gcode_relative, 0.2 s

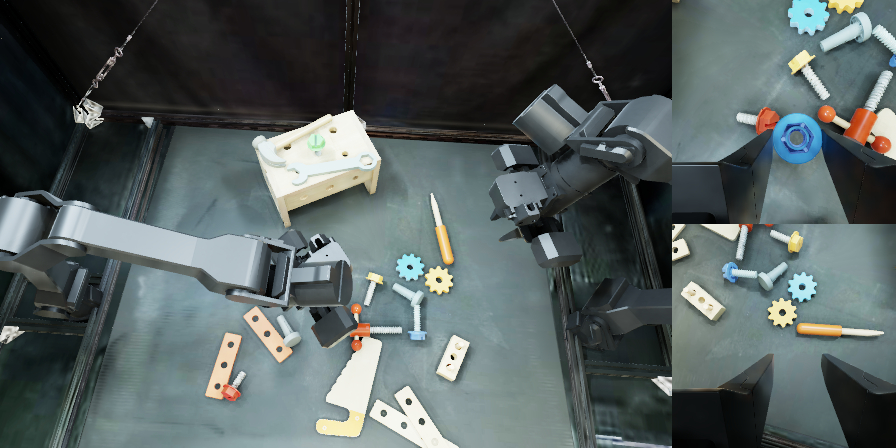R 109 -260 193, -9 33 -94, 97 25 -1, 33. L 31 4 85, 28 -40 -87, -83 -56 0, 32. Camera -182 -18 793, 43 2 -90, 5 -100 0

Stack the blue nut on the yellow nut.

T1 G91 G1 X0.0 Y0.0 Z0.0 A0.0 B0.0 C0.0 S33.6
T2 G91 G1 X2.7 Y52.9 Z10.8 A0.1 B0.0 C-0.3 S27.2
